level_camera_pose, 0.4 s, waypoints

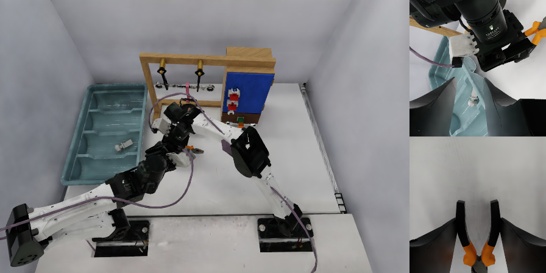R -109 890 499, -47 88 4, 17 5 98, 56. L -142 724 407, 24 31 92, 50 77 -39, 37. Camera 942, 1 85 53, 100 -1 0
R473723375453588504517505598056 L465681352524531592550577461037

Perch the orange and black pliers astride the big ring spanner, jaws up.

R472718376451587507517502598015 L480683348526522594524593472037
